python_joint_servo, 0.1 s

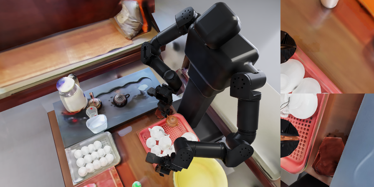R joints -48 -21 91 -122 -160 -73 -64, 251 38 107, -8 21 -97, -92 -38 -1, 8. L joints -22 42 -32 -97 1 71 -44, 445 312 45, 20 -16 -97, -66 -75 -1, 0. Camera 636 484 1223, -22 -50 -83, -91 41 0
right.servo_j([-0.844, -0.372, 1.582, -2.126, -2.801, -1.278, -1.124])
right.gripper.move(0.008)
left.servo_j([-0.378, 0.733, -0.552, -1.695, 0.010, 1.236, -0.766])
left.gripper.move(0.000)

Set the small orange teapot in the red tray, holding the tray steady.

right.servo_j([-0.693, -0.246, 1.523, -2.077, -2.738, -1.518, -1.030])
right.gripper.move(0.000)
left.servo_j([-0.376, 0.727, -0.557, -1.691, 0.009, 1.238, -0.763])
